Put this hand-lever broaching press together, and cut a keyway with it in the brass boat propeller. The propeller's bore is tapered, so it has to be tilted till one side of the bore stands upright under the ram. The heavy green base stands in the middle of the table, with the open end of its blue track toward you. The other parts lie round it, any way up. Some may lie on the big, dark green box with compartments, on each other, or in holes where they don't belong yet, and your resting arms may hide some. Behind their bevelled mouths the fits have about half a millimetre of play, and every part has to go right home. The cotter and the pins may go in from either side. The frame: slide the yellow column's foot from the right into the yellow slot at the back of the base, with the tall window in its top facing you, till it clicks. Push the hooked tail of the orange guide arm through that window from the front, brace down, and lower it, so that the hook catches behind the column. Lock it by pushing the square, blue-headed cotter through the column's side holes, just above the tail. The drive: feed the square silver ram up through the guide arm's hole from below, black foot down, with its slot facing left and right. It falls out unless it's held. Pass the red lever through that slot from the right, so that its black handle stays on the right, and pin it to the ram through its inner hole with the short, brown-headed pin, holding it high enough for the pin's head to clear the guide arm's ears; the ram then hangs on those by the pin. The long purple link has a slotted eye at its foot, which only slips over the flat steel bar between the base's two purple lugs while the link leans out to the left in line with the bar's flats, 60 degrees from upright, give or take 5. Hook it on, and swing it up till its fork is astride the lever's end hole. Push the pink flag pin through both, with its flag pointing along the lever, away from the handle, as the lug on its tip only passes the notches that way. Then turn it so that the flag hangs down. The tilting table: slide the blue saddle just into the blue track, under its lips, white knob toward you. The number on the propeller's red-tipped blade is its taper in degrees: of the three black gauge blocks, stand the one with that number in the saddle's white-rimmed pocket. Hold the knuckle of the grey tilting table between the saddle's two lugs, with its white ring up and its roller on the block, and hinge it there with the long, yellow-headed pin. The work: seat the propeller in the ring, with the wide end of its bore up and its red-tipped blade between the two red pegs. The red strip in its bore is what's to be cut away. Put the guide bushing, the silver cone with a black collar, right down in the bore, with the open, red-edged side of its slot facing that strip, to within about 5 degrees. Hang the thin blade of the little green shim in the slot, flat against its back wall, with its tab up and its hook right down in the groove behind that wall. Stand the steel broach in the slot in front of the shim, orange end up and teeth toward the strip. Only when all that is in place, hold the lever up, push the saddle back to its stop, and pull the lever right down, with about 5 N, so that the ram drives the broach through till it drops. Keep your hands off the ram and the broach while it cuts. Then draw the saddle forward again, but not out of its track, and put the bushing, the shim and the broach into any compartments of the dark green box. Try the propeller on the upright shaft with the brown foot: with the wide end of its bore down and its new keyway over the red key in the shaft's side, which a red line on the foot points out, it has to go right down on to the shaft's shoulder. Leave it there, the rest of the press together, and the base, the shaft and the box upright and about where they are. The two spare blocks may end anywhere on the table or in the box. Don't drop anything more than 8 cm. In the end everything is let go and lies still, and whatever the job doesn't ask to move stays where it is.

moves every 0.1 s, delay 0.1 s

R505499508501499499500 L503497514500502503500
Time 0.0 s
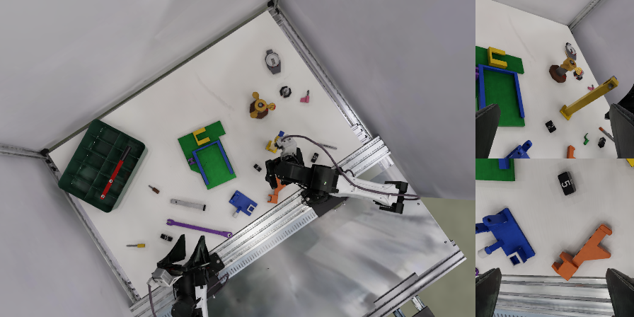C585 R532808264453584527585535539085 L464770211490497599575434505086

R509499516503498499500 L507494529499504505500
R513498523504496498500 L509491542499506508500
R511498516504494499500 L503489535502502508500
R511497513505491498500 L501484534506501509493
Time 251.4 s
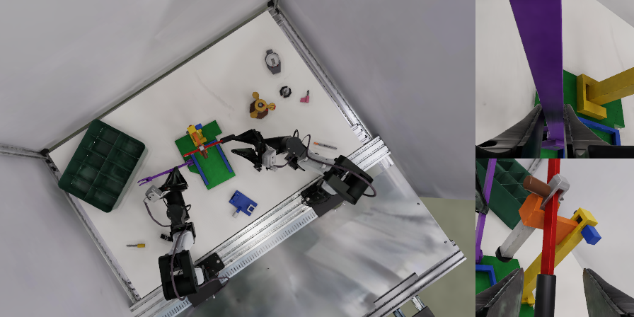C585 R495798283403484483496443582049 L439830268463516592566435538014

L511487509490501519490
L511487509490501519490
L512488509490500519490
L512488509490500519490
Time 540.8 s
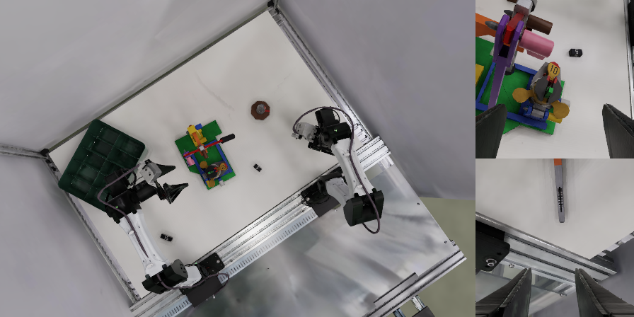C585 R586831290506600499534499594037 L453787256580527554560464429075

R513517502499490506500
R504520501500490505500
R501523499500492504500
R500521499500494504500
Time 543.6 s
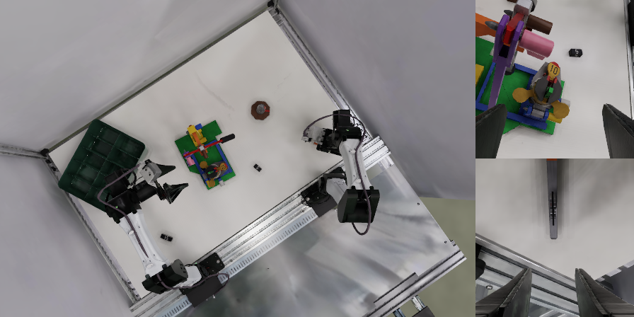C585 R593842290499600498527502596037 L453787256580527554560464429075

R503519500499511497500
R502518502500509497500
R502515506501507498500
R502515505502506498500
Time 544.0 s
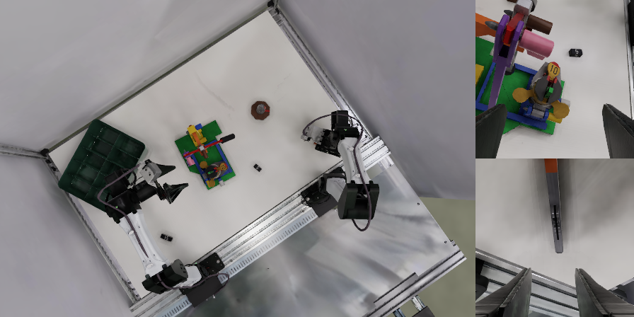C585 R593848289499600497534503594037 L453787256580527554560464429075

R501512503501504498500
R501510503501504498500
R501508503501503499500
R501510503
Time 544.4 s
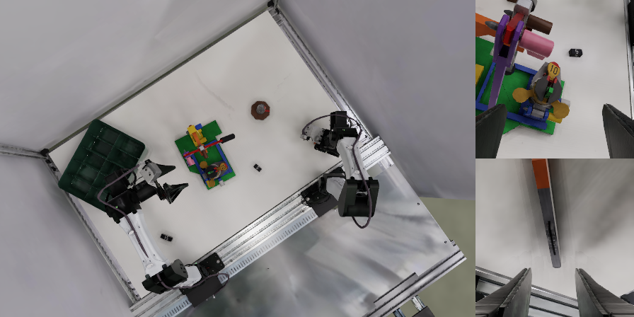C585 R593851290499600498536502593037 L453787256580527554560464429075

R500511501
R500510501
R500507502
R500504502
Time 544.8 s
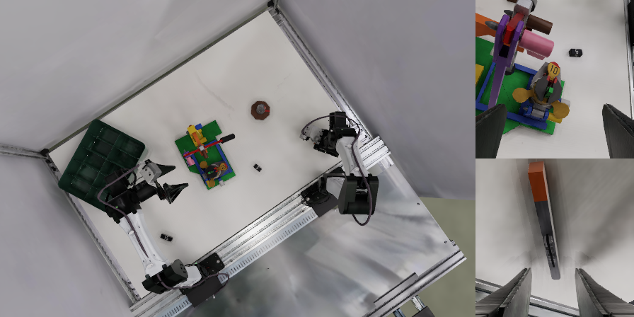C585 R593854290499600498536502593037 L453787256580527554560464429075

R500502502
hold
hold
R500502499
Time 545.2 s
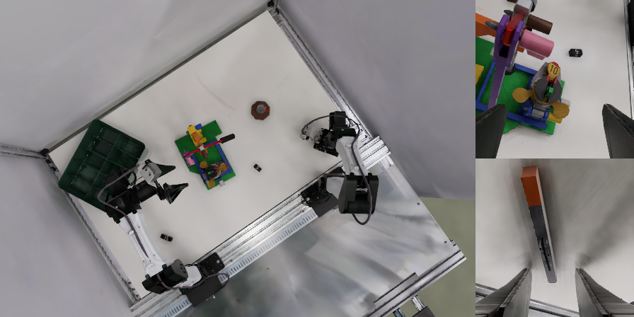C585 R593854291499600499536501593037 L453787256580527554560464429075

hold
hold
hold
hold
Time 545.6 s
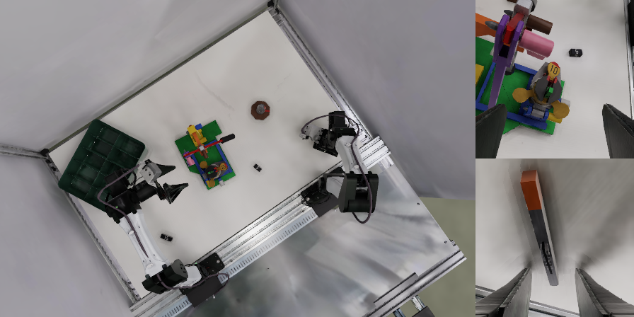C585 R593855290499600498538502593037 L453787256580527554560464429075

R501500500500499500464
R501500500500499500464
R501500500499499500475
R501500500500499500494
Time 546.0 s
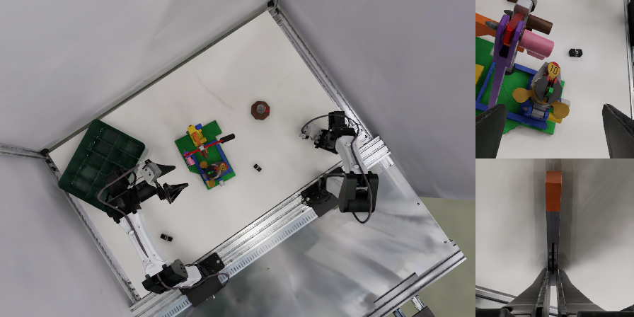C585 R593855290499600498538502592007 L453787256580527554560464429075

R501500500500499500494
R501500500500499500494
R501500500
R500500500
R500500500
R500500499
R500491499499500500534
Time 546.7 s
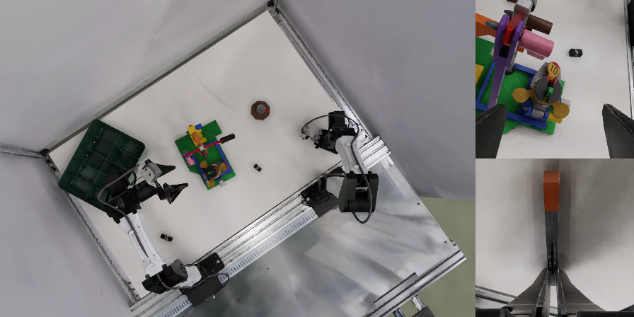C585 R593855291499600498538502593007 L453787256580527554560464429075

R500483499499500500534
R500475500500500500530
R500467503
R500464504
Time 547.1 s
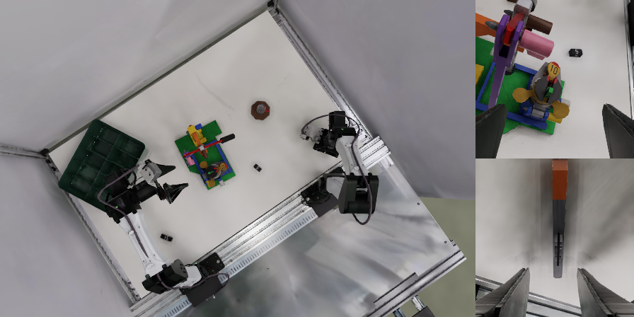C585 R593852290500600497537503593040 L453787256580527554560464429075

R500465501
R500474498
R500483498
R500490498
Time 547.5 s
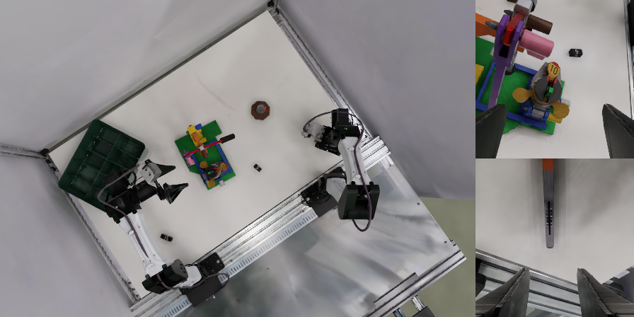C585 R593845291500600499537501593040 L453787256580527554560464429075

R500492500
R500492503
R500492503
R500492504
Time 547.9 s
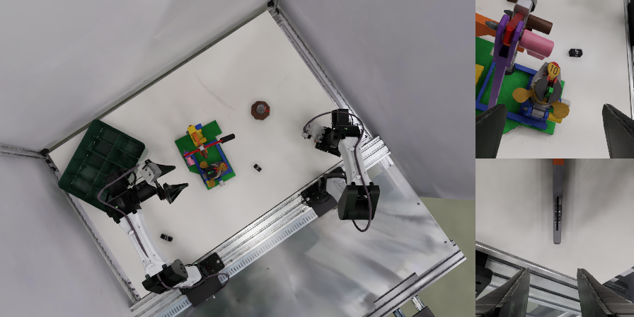C585 R593844290500600497537503593040 L453787256580527554560464429075

R500494503
R500497502
hold
hold
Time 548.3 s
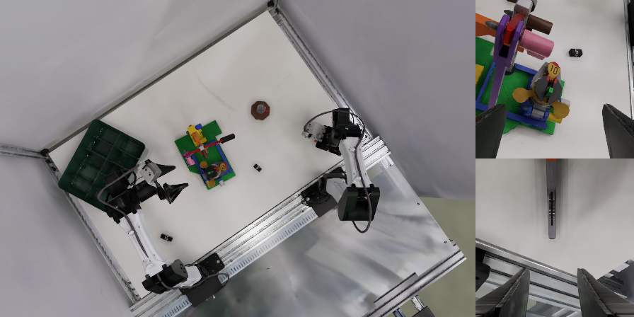C585 R593842291500600498537502593040 L453787256580527554560464429075

hold
R500506498499501500500
R501511495497501500500
R501520494497503500500
R502526493498505500500
R502529493499506500500
R501522496500505500500
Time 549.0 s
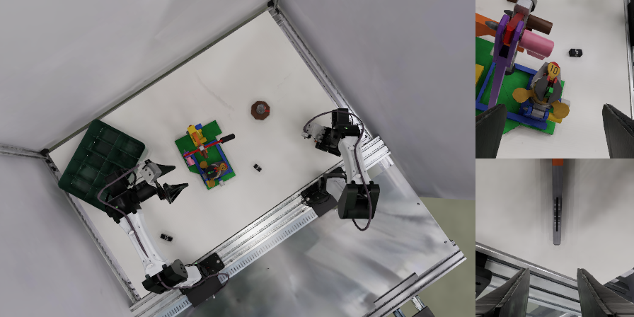C585 R593846289499600496538504593040 L453787256580527554560464429075

R501519500501505500500
R500518501502504500500
R500519499501504500500
R500517497500504500500
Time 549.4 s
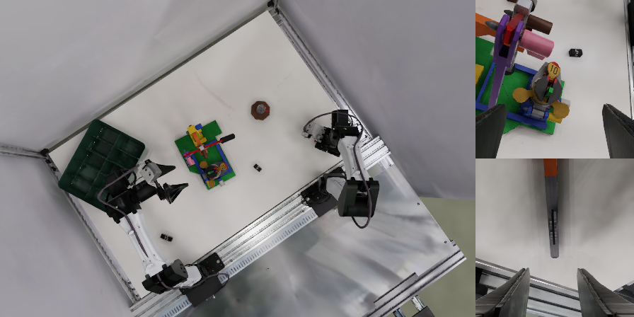C585 R594849290500600497540502592040 L453787256580527554560464429075

R500516499501504500500
R500516500501503500500
R500516500
R500514499
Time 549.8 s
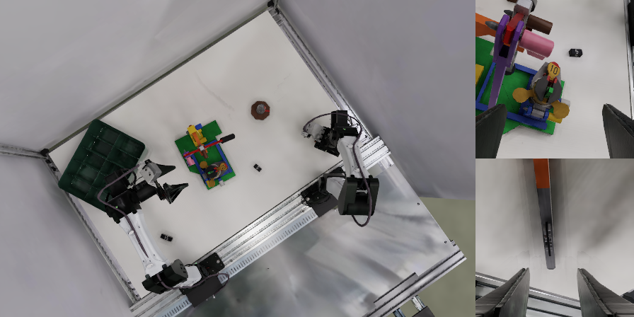C585 R594852291500600499541501591040 L453787256580527554560464429075

R500512497
R500510495
R500509494
R500508494
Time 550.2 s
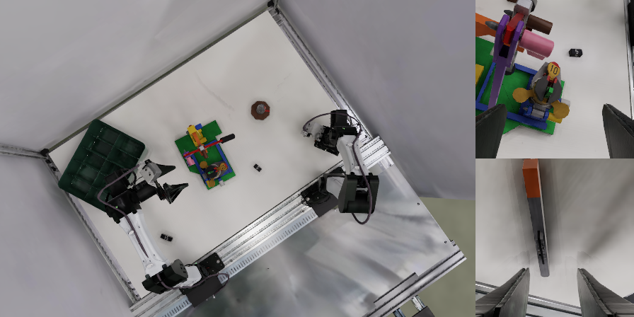C585 R594853292500600500541500591040 L453787256580527554560464429075

R500508493
R500507494
R500505496
R500502499
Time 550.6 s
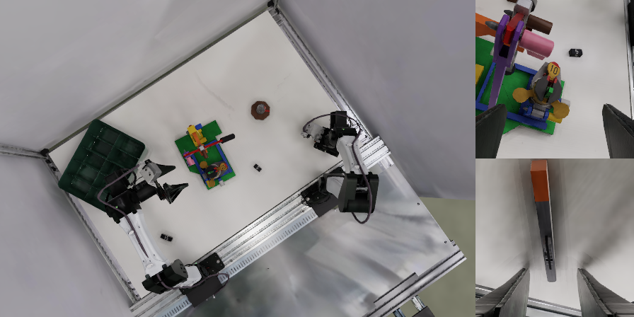C585 R594855290500600499542501591040 L453787256580527554560464429075

hold
hold
hold
R500500499500500500460
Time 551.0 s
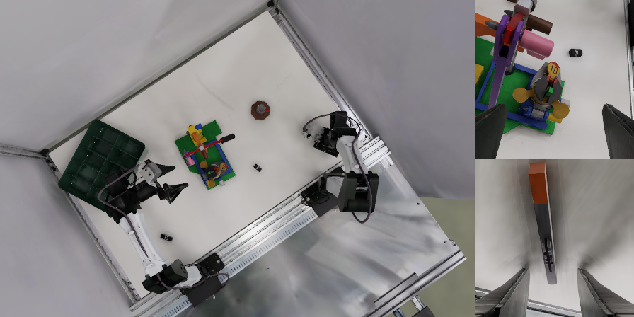C585 R594855291500600499543501590040 L453787256580527554560464429075

R500500499500500500460
R500500500500500500473
R500499500501500500494
R500499500501500500494
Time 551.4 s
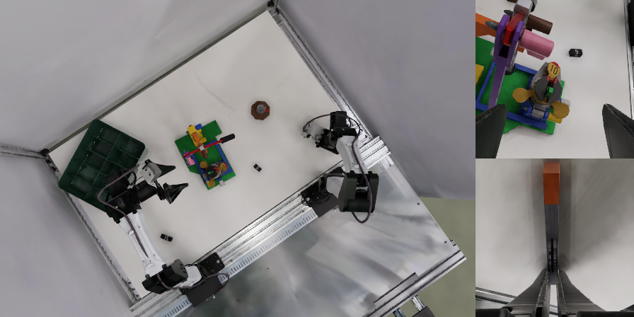C585 R594855290500600499543501590007 L453787256580527554560464429075

R500499500501500500494
hold
hold
hold
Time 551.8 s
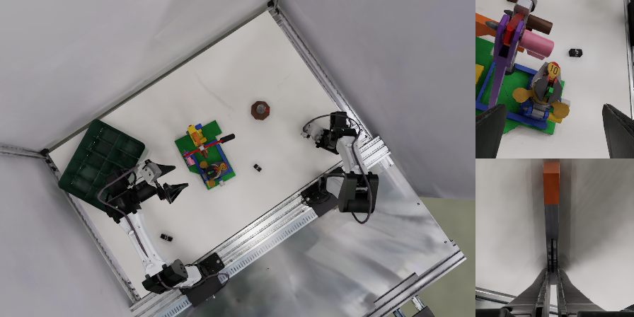C585 R594855290500600499543501590007 L453787256580527554560464429075

hold
R500491501500500500534
R499483500500500500534
R499475501500500500530
R499469502
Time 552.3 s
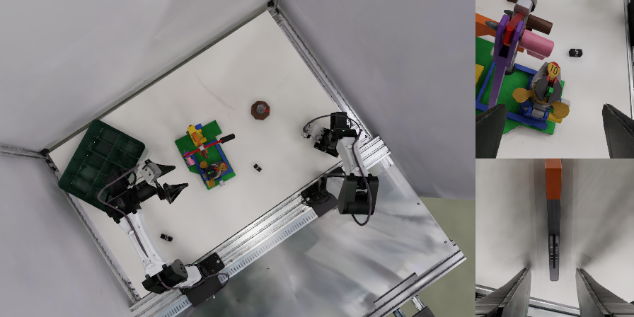C585 R594854290500600500543500590039 L453787256580527554560464429075

R499467503
R499468500
R499477498497499500500
R499485498
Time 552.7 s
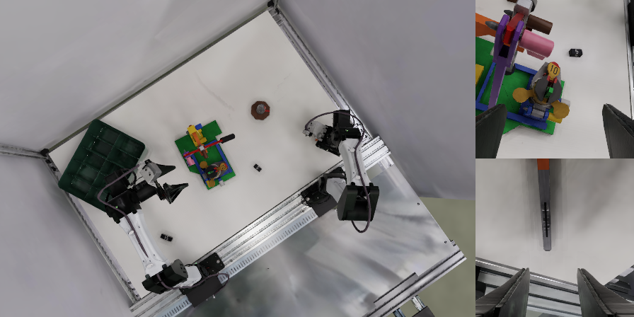C585 R594845291500600502544498590040 L453787256580527554560464429075

R499492498
R499494499
R499495502
R499495503
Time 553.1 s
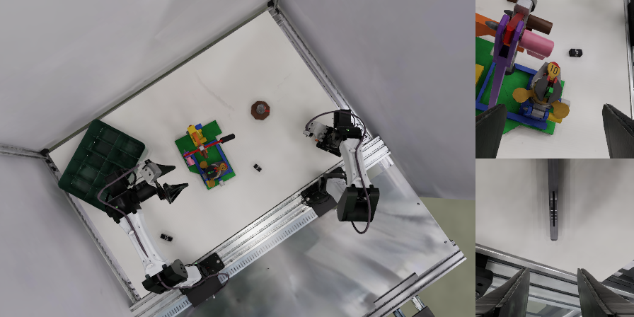C585 R594843290500600500544500590040 L453787256580527554560464429075

R499497503
R499499502
hold
hold
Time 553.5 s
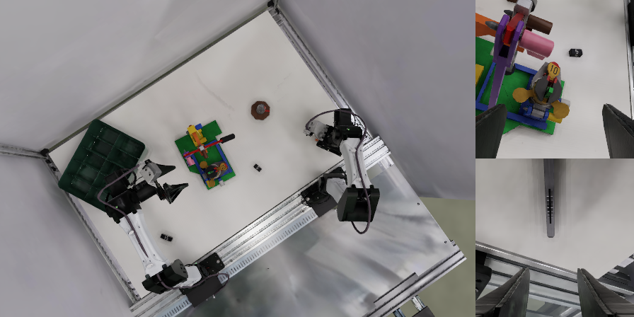C585 R594842291500600500543500590040 L453787256580527554560464429075

hold
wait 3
R502500499503500507500
R503499498505500514500
R504497498509499520500
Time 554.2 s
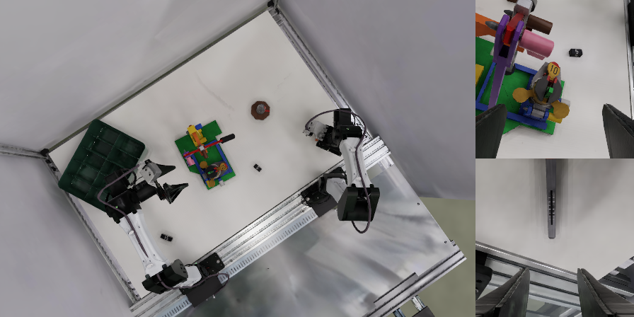C585 R594842291498600500544501590040 L453787256580527554560464429075

R502495498512497523500
R495497499510493518500
R490500499506492513500
R488502500503492508500
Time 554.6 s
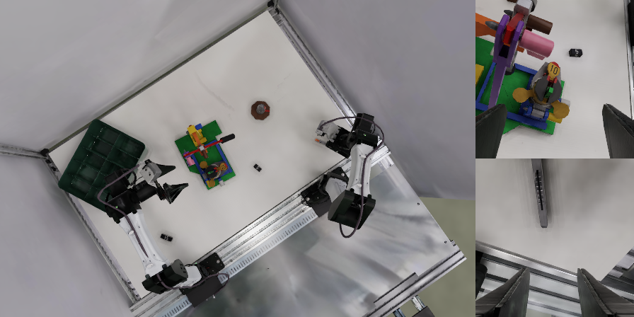C585 R599840290484598510548499588040 L453787256580527554560464429075

R490503498502495506500
R493503497501497505500
R494503497501497504500
R495503496500498503500
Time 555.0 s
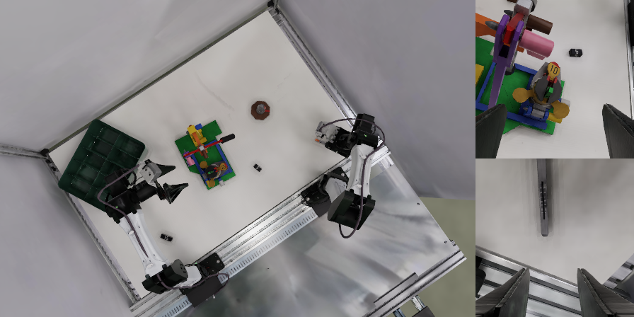C585 R597840291479597511543499590040 L453787256580527554560464429075

R496503496
R498503496
R499502497
hold
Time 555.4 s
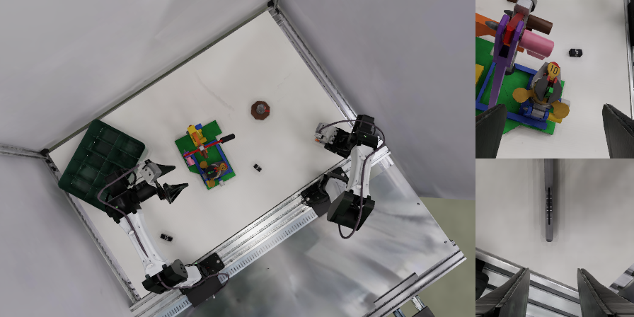C585 R596840290477597511542500591040 L453787256580527554560464429075

hold
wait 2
R495497502493501496500
R488494503486501492500
R482491507482501486500
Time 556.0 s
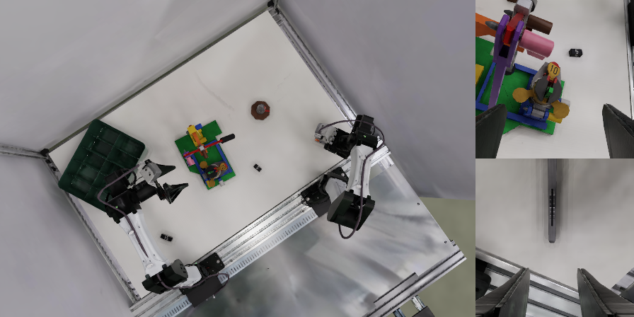C585 R594841290477597508540502591040 L453787256580527554560464429075

R484485512483504480500
R485483514487507474500
R484481514491508471500
R482483513496508470500
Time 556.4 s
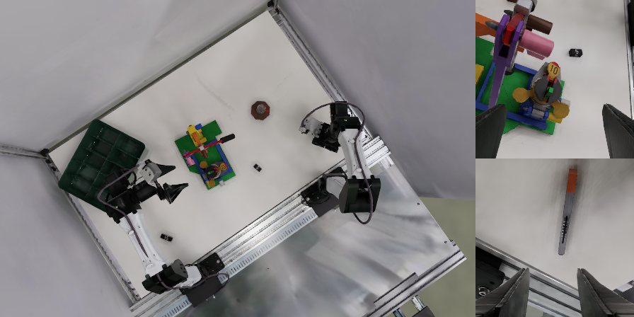C585 R585839293491599489535513593040 L453787256580527554560464429075

R483486512500508472500
R489488510503508477500
R498496508504507483500
R504502507504507488500
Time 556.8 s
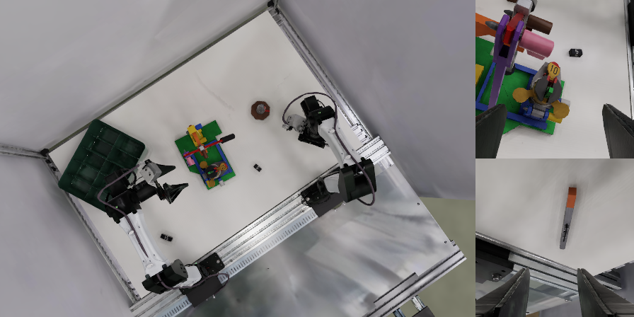C585 R578838295512598485538510592040 L453787256580527554560464429075

R506506506504505491500
R504509507504503493500
R503511506504501494500
R502511506503501495500
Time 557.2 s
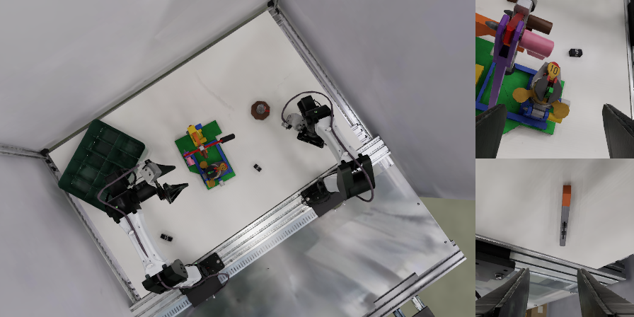C585 R579840295517597485543506590040 L453787256580527554560464429075

R502511506503500495500
R502511507504500495500
R502509506504500495500
R502505506504500496500
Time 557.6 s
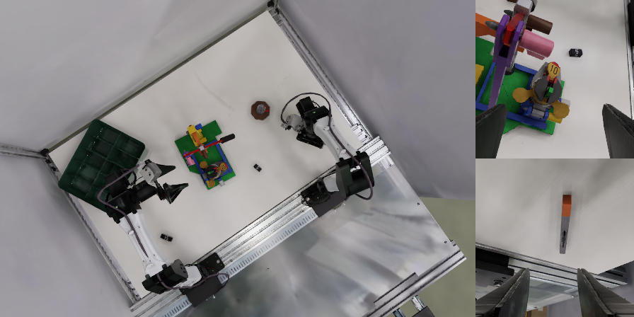C585 R579843295518597485543506590040 L453787256580527554560464429075

R502502507503500496500
R502501506503501496500
R502501506503501496500
R502501506503500496500
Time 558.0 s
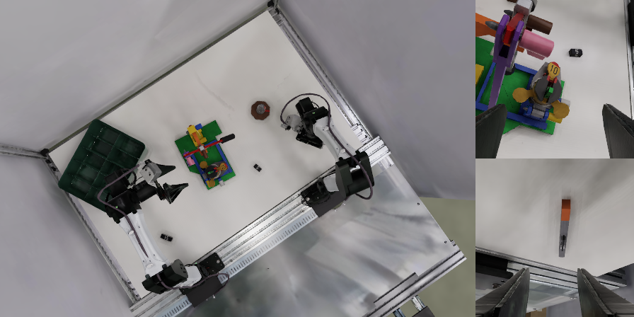C585 R579844295519597486543505590040 L453787256580527554560464429075

R502501505502500497500
R501500504
R501500502
hold
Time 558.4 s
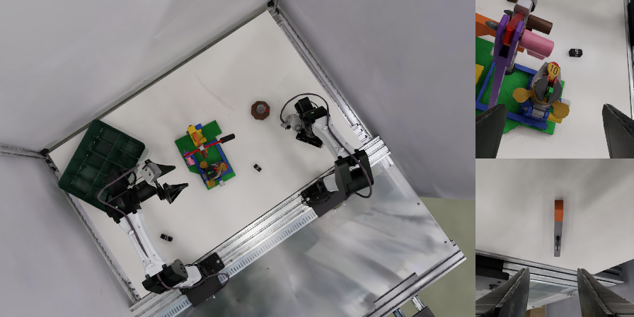C585 R579844296521597487543502590040 L453787256580527554560464429075

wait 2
R501499501
R502499501
R504509502
R506517502
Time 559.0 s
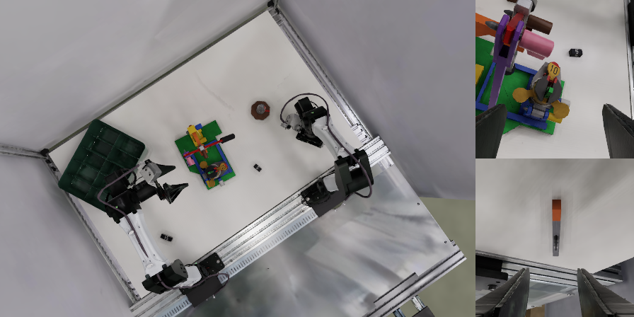C585 R579844296522597488543502590040 L453787256580527554560464429075

R507519502
R507520500
R505517501
R504516501501499500500
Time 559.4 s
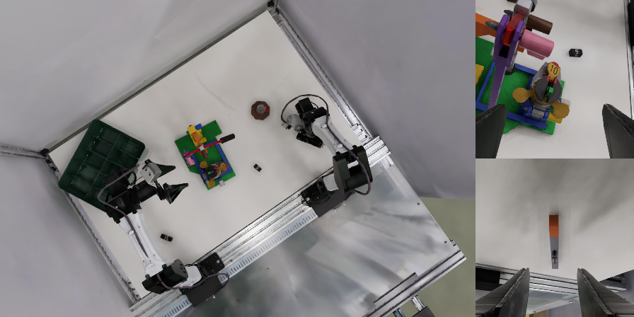C585 R581849296522597487545502589040 L453787256580527554560464429075

R503513500
R503512501
R502511500
R503511499
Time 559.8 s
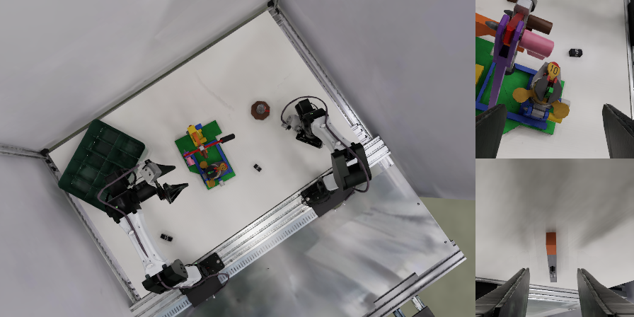C585 R581852297522597488545501589040 L453787256580527554560464429075

R503511498
R503510498
R503508499
R503505498
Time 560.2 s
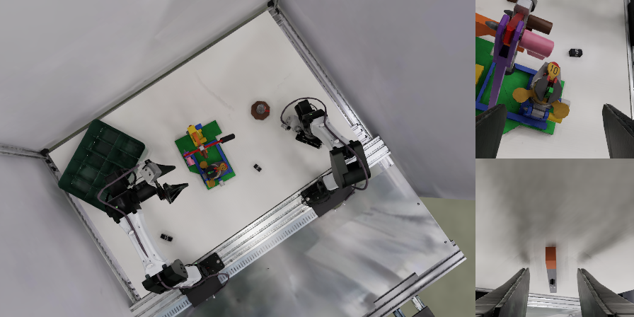C585 R581855297522597488545500589040 L453787256580527554560464429075

R502503499
R503502498
R503502497
R503502497
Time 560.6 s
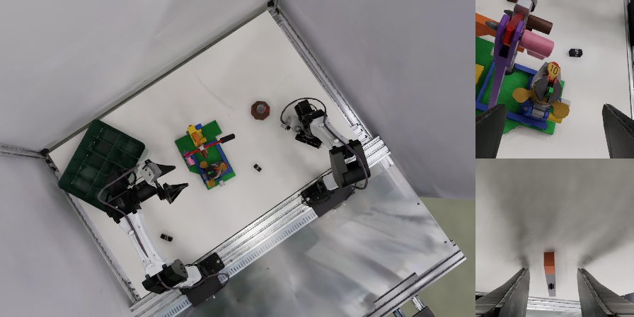C585 R581856297522597489545500589040 L453787256580527554560464429075

R503501497
R502501498
hold
hold
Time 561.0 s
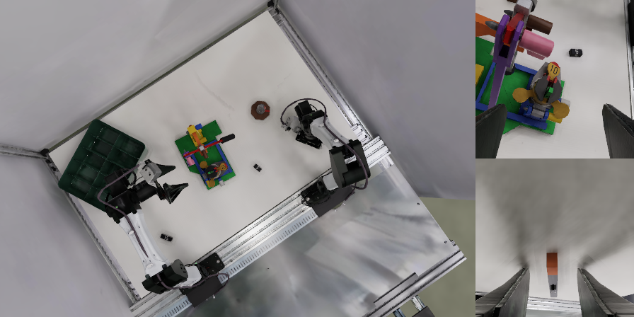C585 R581856296522597488544501590040 L453787256580527554560464429075

R501500500500500500460
R500500500500500500460
R500500500500500500473
R500500500500500500494
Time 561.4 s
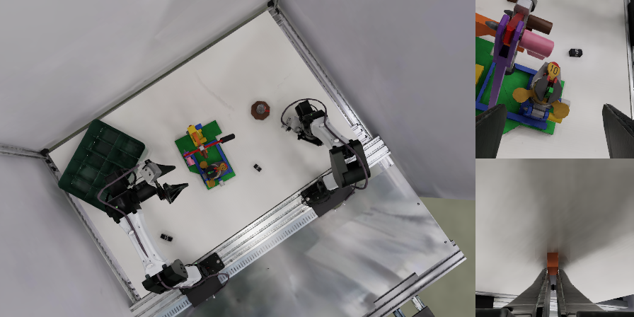C585 R582856296522597488544501590007 L453787256580527554560464429075

R500500500500500500494
R500500500500500500494
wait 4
R495495503501501502494
R490491506502501504494
R489479505502501504494
R488468504503500504494
R477461505506499509494
R467460503508498513494
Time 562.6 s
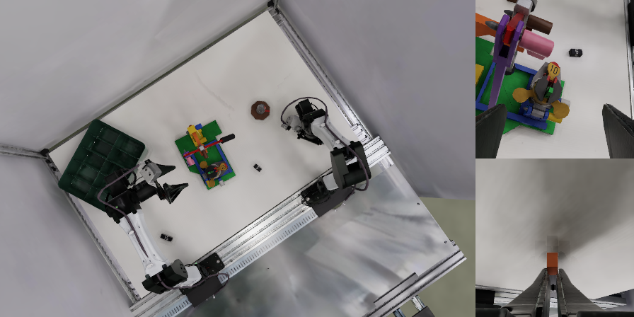C585 R580853297521597489543501590007 L453787256580527554560464429075

R457465502508497517494
R451471502508497519494
R452476503507498518494
R451475501507498520494
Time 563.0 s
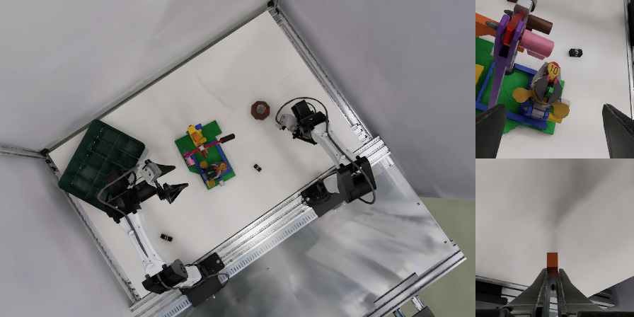C585 R571844298509600498538498593007 L453787256580527554560464429075

R449472499507498522494
R452471498507498522494
R446465494507496525494
R442461489506494528494
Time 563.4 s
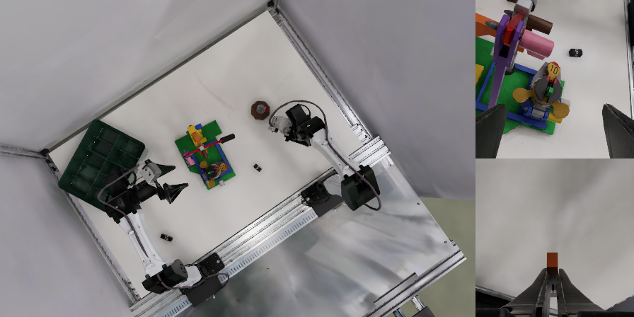C585 R560838297493600504533499594007 L453787256580527554560464429075

R439455482505492530494
R438451477503490532494
R438450476502490532494
R437451475500489532494
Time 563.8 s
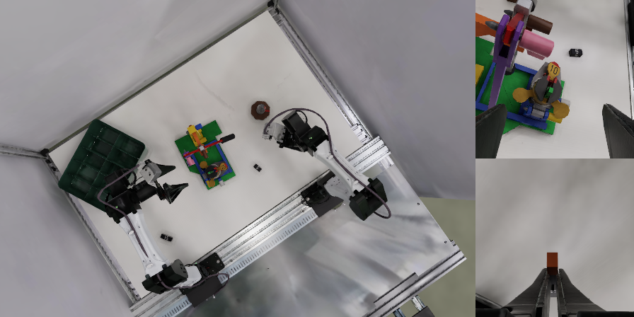C585 R544827290467594507522501598007 L453787256580527554560464429075

R437458479499489530494
R435463485498490529494
R440467492499492526494
R438467497499492526494
